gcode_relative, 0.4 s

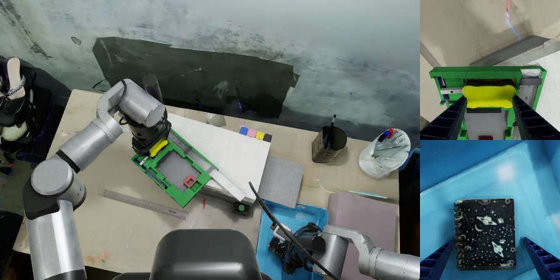R 174 -302 20, 15 19 -97, 81 -59 1, 103. L 469 118 162, -1 -2 -100, 74 -68 1, 65. Camera 76 -23 1221, 36 -2 -93, -2 -100 2

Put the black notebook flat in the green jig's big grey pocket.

T1 G91 G1 X0.3 Y-0.3 Z-0.7 A0.0 B0.1 C-0.1 S48.0
T2 G91 G1 X0.5 Y-0.4 Z0.0 A-0.1 B-0.3 C-0.2 S79.3
